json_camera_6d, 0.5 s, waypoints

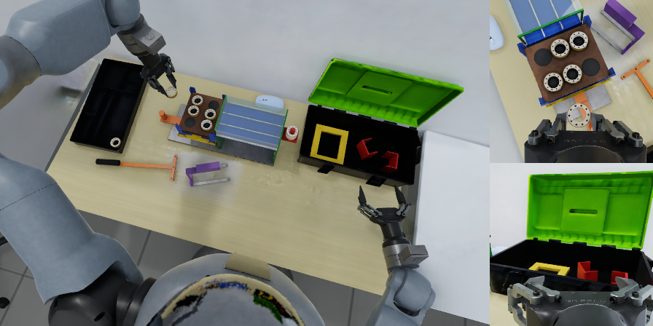R 403 68 852, -2 -84 55, 100 -2 1, 103. L -230 -223 861, 15 40 90, -63 74 -23, 35. Camera 948, 0 -31 -95
{"right": {"position": [0.403, 0.068, 0.852], "rotation": [-0.005, -0.546, -0.838, 1.000, -0.021, 0.008], "gripper": 0.103}, "left": {"position": [-0.230, -0.223, 0.861], "rotation": [0.761, 0.539, -0.362, -0.632, 0.741, -0.226], "gripper": 0.035}}

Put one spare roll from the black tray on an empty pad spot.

{"right": {"position": [0.403, 0.068, 0.852], "rotation": [-0.005, -0.546, -0.838, 1.000, -0.021, 0.008], "gripper": 0.103}, "left": {"position": [-0.125, -0.218, 0.862], "rotation": [0.550, 0.723, -0.418, -0.829, 0.535, -0.165], "gripper": 0.000}}
